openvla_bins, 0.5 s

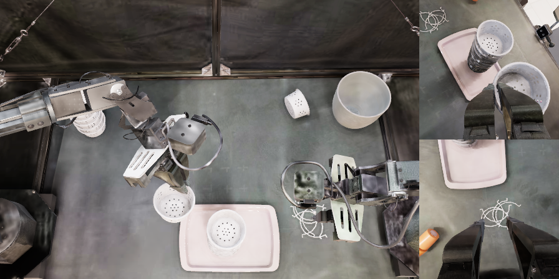R 209 135 809, -31 35 88, 8 -92 39, 26. L -46 86 749, 46 75 47, -46 66 -60, 3. Camera 955, -1 -40 -92

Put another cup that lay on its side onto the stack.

128 128 128 128 128 128 109 139 145 110 110 131 116 0
